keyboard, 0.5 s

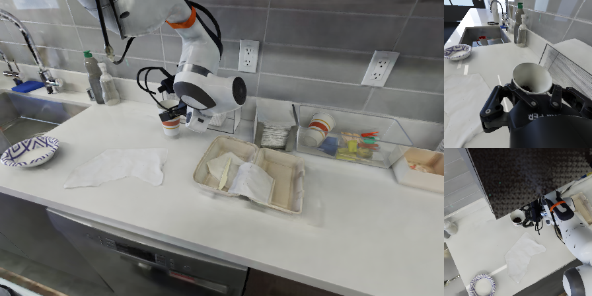R -179 391 696, -68 49 55, 62 -2 78, 80. Camera 667, 2 62 78, 100 -3 0

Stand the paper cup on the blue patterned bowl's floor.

> r8 x1
